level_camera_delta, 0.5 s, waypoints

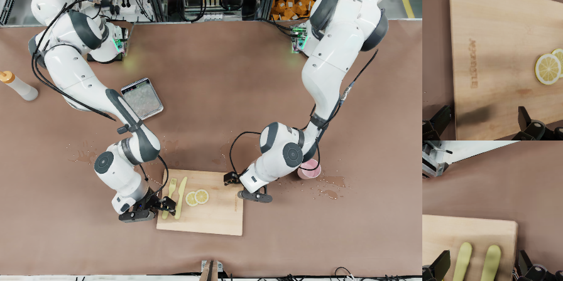R -202 1000 63, 37 85 -37, -93 36 -9, 85. L 74 1002 175, -40 91 -9, -92 -39 11, 85. Camera 1043, -2 94 34, 100 2 0

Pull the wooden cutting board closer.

R510522500499500500500 L492522497500500500500
